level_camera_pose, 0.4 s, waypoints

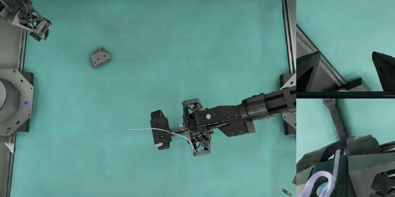R 118 790 63, 1 100 0, -18 0 98, 8. L -340 700 345, -1 100 1, 85 1 -53, 65. Camera 805, -2 98 20, 100 2 0
R530698266501600500482500598008 L415675336499600501585501447065

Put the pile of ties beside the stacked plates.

R529693266501600500486500599000 L415675337500600501585501447065
